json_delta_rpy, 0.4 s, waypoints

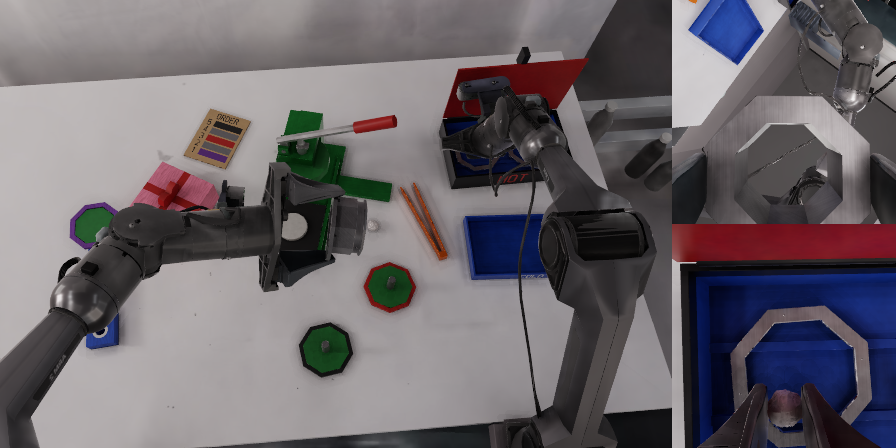R 509 -291 44, 35 -1 -94, 3 -100 2, 16. L 269 -7 277, 18 -92 -36, 61 -18 77, 82. Camera -3 0 860, 42 -3 -91, -7 -100 0

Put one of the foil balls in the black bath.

{"right": {"position": {"x": 11.1, "y": -6.2, "z": -6.6}, "rotation": {"roll": 0.6, "pitch": -1.9, "yaw": -0.7}, "grip": 0.02}, "left": {"position": {"x": -3.7, "y": -8.6, "z": 8.5}, "rotation": {"roll": -4.5, "pitch": 1.6, "yaw": -1.1}, "grip": 0.67}}
